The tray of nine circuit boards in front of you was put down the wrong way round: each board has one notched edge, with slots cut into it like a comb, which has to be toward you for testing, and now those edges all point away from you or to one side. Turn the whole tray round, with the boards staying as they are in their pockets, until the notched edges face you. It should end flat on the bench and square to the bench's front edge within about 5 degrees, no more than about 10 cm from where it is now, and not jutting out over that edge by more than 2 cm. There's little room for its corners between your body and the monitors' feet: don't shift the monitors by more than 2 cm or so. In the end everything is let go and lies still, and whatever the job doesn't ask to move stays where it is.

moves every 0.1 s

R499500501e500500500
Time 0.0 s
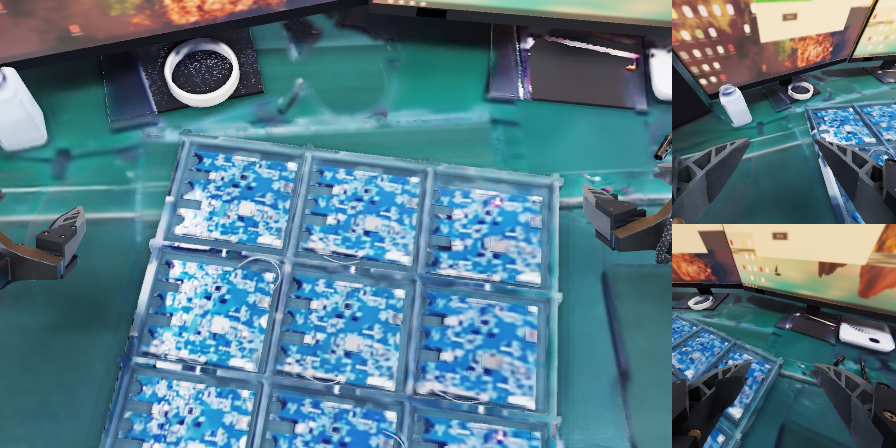C564 R578663343474558577595503530079e569655227 L429661338518559579597502476079e445656221

R498498503501500499500e500500500
R495496505502499499500e501500500
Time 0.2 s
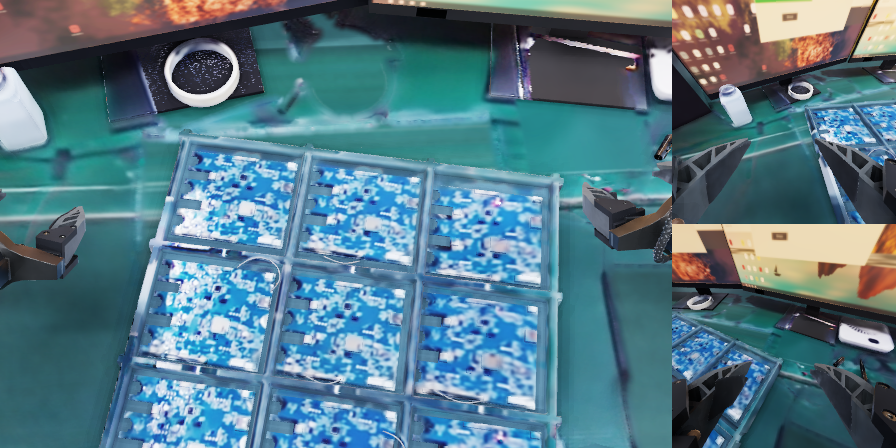C564 R577662343474558577595502530079e569655227 L429661338518559579597502476079e445656221

R492494508504499498500e502500500
R490491511505499497500e502500501
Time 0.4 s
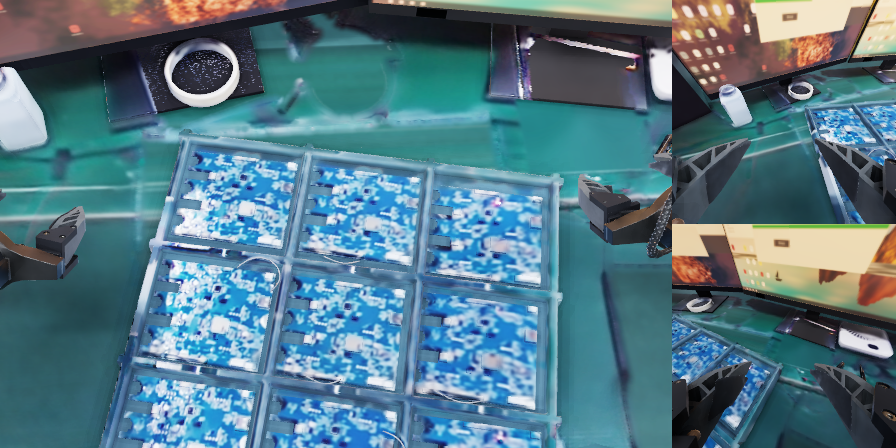C564 R576661345475556579595500530079e569655227 L429661338518559579597502476079e445656221

R486490513505499497500e503500501
R483488514506499497500e504499501
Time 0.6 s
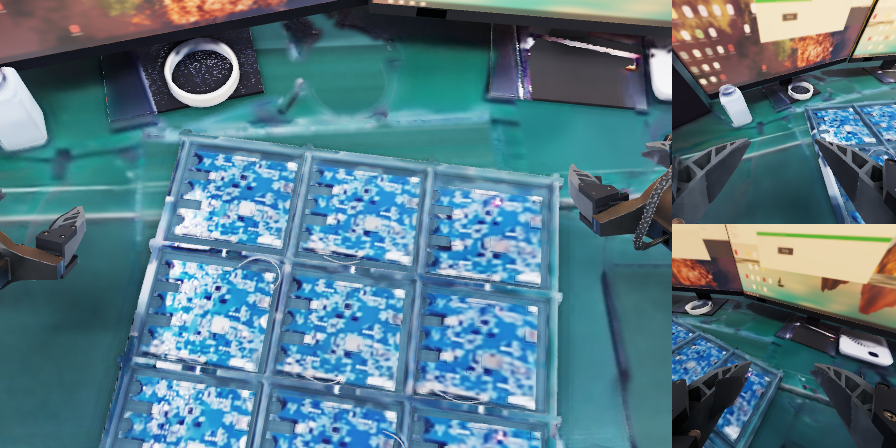C564 R573659348476553581595497530079e570655227 L429661338518559579597502476079e445656221

R480485515508498497500e504499501
R478484516509498498500e504499502
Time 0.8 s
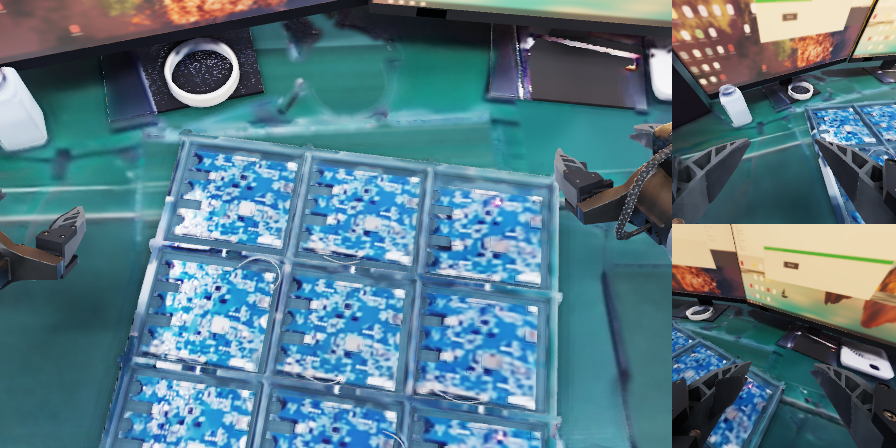C564 R570656351476549584595493530079e570655227 L429661338518559579597502476079e445656221

R475484516508499498500e504499502
R472483515508499499500e505499502
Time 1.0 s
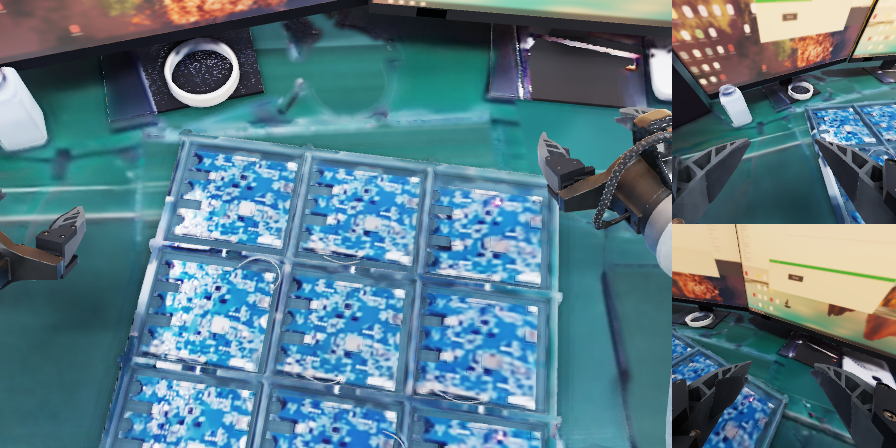C564 R565653354477544587595491530079e571655227 L429661338518559579597502476079e445656221

R470481514509499500500e505499502
R470482512509500500500e505499501
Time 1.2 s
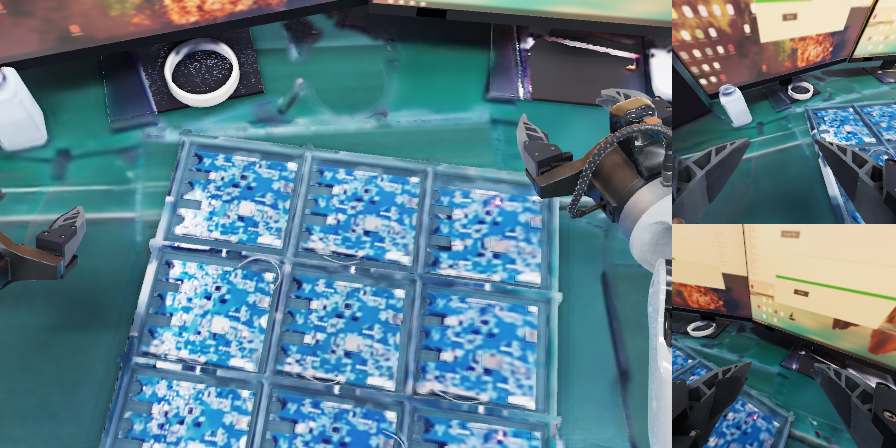C564 R560649357477538590595489529079e572655228 L429661338518559579597502476079e445656221

R467482509509501501500e505499501
R466484507508501503500e506499501
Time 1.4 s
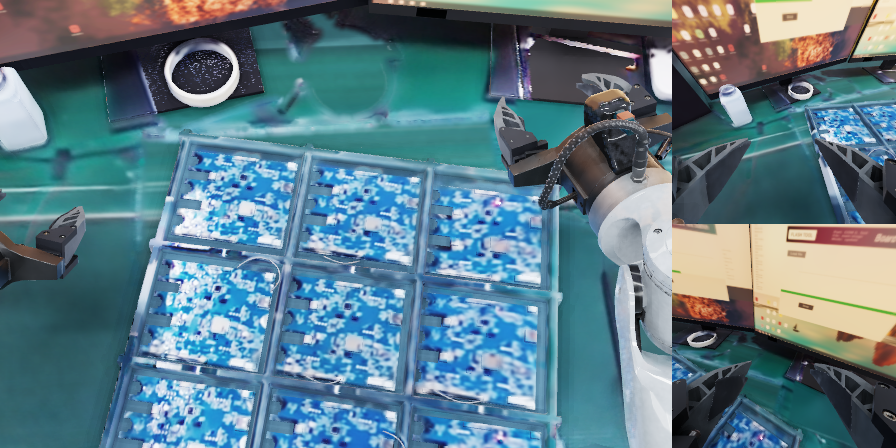C564 R554645359478532592596489526079e573655228 L429661338518559579597502476079e445656221

R466487504506501504500e506499502
R467490501505502504500e506499502
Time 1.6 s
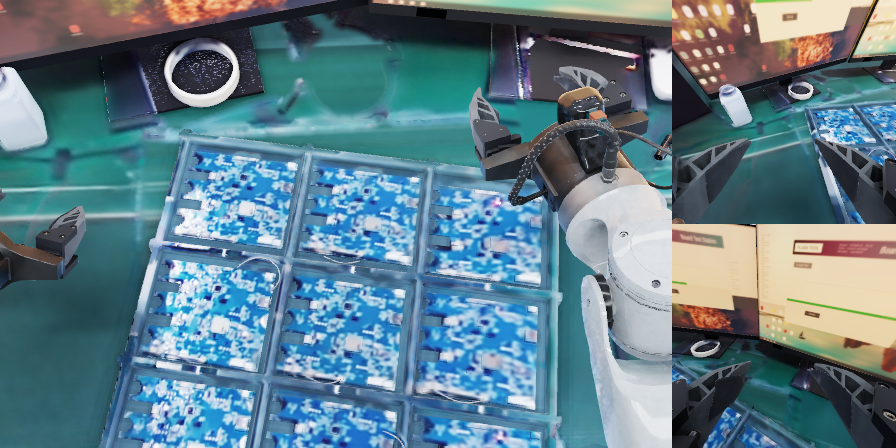C564 R548643360479528594597491524079e574654228 L429661338518559579597502476079e445656221

R467491498504502505500e506498501
R468497495503503506500e506498501
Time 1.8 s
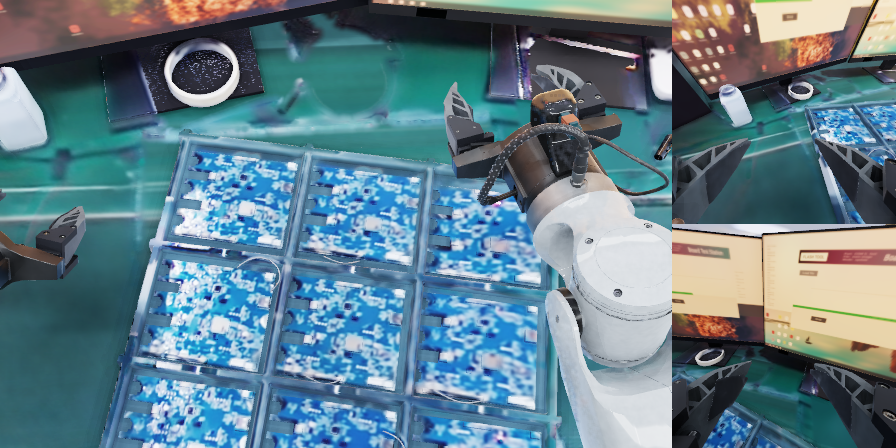C564 R542642360481524595598494521079e575654228 L429661338518559579597502476079e445656221

R471501492501504506500e506498501
R471507488499503506500e506498501
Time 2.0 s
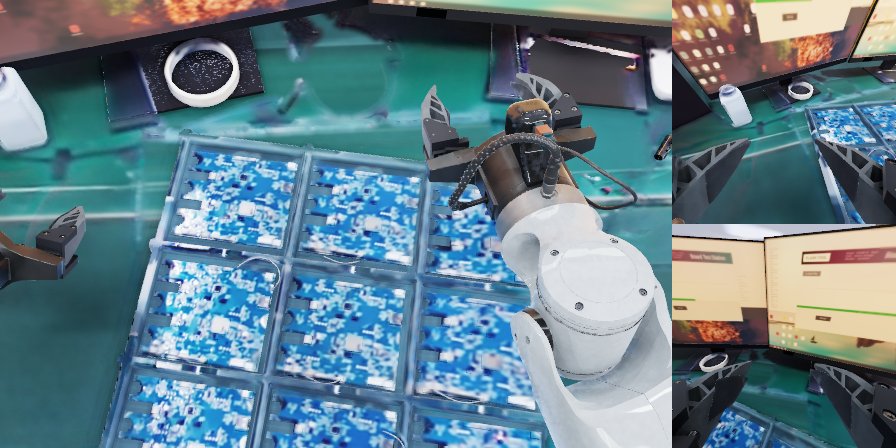C564 R537642358483523596598499518079e577654228 L429661338518559579597502476079e445656221

R474510486497504506500e506498501
R477516483495505506500e506498501
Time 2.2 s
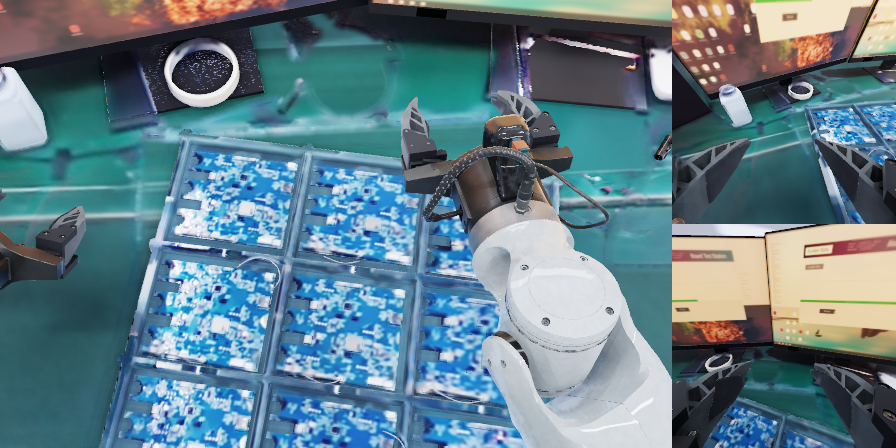C564 R532645355486526596599504513079e578653228 L429661338518559579597502476079e445656221

R478519480494505505500e506498501
R481523477492505504500e506498501
